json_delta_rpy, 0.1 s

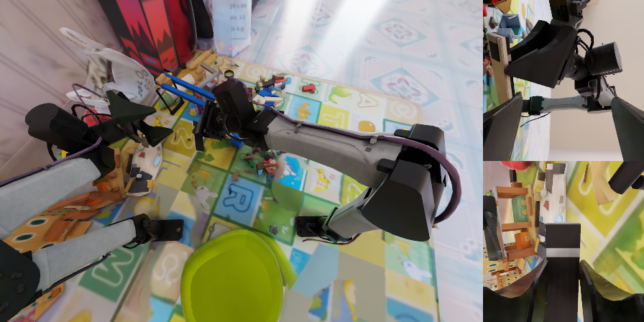R 318 135 169, 42 75 -51, 13 -61 -78, 30. L 301 223 247, 51 -86 0, 2 1 100, 86. Camera 62 7 571, 34 -3 -94, -2 -100 2

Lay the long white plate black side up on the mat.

{"right": {"position": {"x": -6.6, "y": -2.5, "z": -10.8}, "rotation": {"roll": -5.5, "pitch": -1.5, "yaw": 1.3}, "grip": 0.00}, "left": {"position": {"x": -0.2, "y": -0.2, "z": 0.4}, "grip": 1.00}}
